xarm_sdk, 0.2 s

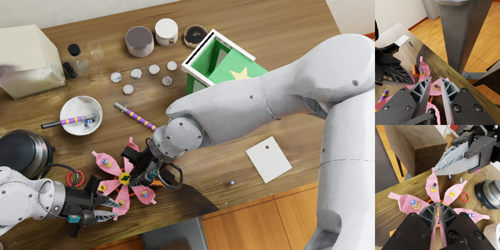R 240 54 85, -26 65 -71, 67 65 35, 0. L 191 105 99, -27 -63 -73, -75 61 -25, 17. Camera 142 -34 870, 26 -11 -96, -27 -96 4
right.set_servo_cartesian([240.4, 53.7, 85.3, 153.6, -37.4, 150.7])
right.set_gripper_position(0)
left.set_servo_cartesian([190.7, 105.3, 99.0, -161.2, -39.6, -141.4])
left.set_gripper_position(180)

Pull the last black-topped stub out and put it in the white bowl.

right.set_servo_cartesian([234.1, 63.6, 69.2, 153.6, -37.6, 150.7])
right.set_gripper_position(3)
left.set_servo_cartesian([194.7, 103.4, 85.0, -161.2, -39.6, -141.5])
left.set_gripper_position(187)
